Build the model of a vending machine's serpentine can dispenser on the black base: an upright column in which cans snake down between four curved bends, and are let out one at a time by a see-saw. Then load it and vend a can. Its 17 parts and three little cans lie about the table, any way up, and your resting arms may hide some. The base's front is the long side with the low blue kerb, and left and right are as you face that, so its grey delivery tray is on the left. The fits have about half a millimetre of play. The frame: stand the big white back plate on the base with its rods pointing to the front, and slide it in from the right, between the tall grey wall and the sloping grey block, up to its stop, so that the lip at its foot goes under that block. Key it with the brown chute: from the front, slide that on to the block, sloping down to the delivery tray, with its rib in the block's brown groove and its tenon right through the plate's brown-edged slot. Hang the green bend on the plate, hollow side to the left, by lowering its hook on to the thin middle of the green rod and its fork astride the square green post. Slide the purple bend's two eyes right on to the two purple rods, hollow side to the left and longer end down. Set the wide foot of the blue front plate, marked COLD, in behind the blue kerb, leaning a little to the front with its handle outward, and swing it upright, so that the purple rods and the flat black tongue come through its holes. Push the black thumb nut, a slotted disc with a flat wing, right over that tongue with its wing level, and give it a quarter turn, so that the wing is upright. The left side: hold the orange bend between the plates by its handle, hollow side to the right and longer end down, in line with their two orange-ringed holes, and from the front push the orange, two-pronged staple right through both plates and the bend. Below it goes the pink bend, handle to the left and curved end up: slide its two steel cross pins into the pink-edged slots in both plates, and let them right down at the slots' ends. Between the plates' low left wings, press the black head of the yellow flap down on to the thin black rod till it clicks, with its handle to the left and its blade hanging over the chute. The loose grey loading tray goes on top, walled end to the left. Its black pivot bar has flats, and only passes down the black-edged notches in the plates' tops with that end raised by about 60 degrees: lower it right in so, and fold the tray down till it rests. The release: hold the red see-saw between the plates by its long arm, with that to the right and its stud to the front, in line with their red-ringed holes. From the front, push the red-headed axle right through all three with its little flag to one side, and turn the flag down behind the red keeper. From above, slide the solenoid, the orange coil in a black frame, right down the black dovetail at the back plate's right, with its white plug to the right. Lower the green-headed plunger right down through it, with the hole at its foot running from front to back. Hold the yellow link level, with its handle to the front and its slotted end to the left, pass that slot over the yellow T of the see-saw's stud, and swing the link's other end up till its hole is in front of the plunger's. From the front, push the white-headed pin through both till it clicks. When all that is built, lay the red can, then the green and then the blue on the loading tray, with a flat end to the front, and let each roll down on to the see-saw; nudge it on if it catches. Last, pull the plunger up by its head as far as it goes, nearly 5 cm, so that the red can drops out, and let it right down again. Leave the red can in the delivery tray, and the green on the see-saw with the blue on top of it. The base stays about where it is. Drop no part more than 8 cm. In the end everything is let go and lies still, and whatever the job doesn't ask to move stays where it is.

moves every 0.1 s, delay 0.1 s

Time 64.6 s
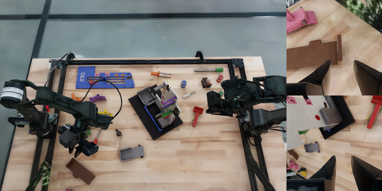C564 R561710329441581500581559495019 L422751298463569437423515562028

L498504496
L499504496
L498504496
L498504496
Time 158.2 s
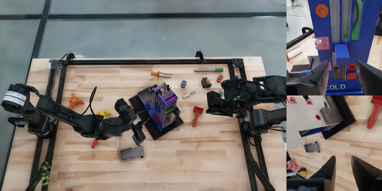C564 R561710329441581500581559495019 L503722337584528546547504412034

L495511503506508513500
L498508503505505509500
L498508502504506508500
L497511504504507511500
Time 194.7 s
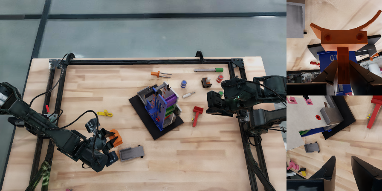C564 R561710329441581500581559495019 L471737318558566548450483585013

L497503487502504498490
L497503486502504498490
L496503486502504498490
L497503488501504499490
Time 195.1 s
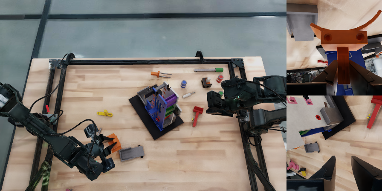C564 R561710329441581500581559495019 L470738312563563546454481587013

L496503488501504498490
L495502488501504498490
L494503486502504498490
L494503487502504498490
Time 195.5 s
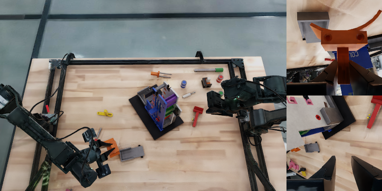C564 R561710329441581500581559495019 L468739307567561543459481589013

L494503487502504498490
L494503486501505498490
L494502486501505497490
L495502489501504498490
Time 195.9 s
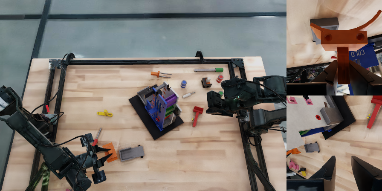C564 R561710329441581500581559495019 L466740301571558540464480591013

L494502490501503498490
L493502489501503498490
L493502489501504498490
L494502490501504498490
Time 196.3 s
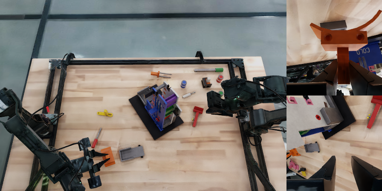C564 R561710329441581500581559495019 L464740297575555538468480593013

L495502492501503498490
L495501492501503498490
L496501493501503498490
L496501494
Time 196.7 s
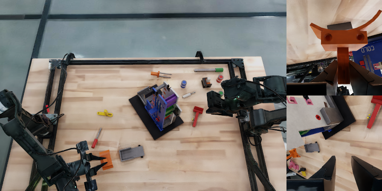C564 R561710329441581500581559495019 L462741294578552535472479594013

L496501495501502499490
L497501495
L498502497
L499504498500501499490
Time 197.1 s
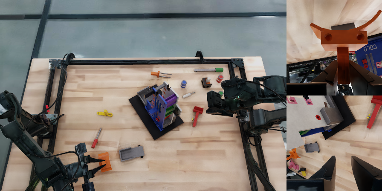C564 R561710329441581500581559495019 L461741291579551533474479594013

L499505498
L499505499
L500505499
L500505499
